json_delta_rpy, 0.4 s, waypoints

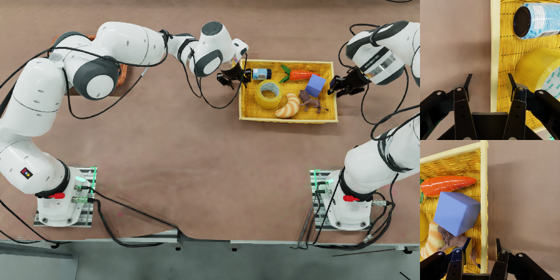R 375 -521 66, 4 35 -94, -9 -93 -35, 43. L 417 -138 50, -2 -34 -94, -6 -94 34, 52. Camera -290 -24 1185, 38 1 -93, 1 -100 0

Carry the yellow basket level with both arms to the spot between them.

{"right": {"position": {"x": 4.3, "y": 5.4, "z": -21.3}, "rotation": {"roll": -0.6, "pitch": 0.6, "yaw": 0.5}, "grip": 0.03}, "left": {"position": {"x": 1.6, "y": -8.0, "z": -15.0}, "rotation": {"roll": -0.1, "pitch": 0.0, "yaw": 0.0}, "grip": 0.15}}
